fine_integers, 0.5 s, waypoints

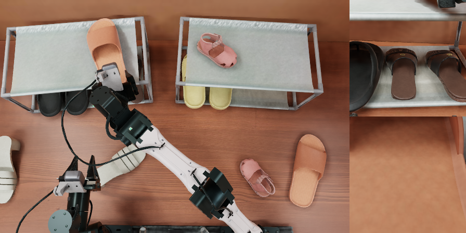R 490 200 233, 88 25 -41, 28 -96 2, 79. L 237 275 214, 100 2 -9, 2 -100 1, 45. Camera 152 6 969, 28 0 -96, 1 -100 0
49022,19974,23342,-24999,-3787,-16241,7855,23692,27489,21402,-23090,-318,-21194,4494

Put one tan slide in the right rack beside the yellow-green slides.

48958,19753,25082,-24657,-3437,-16509,6028,23691,27492,21407,-23078,-335,-21186,4516
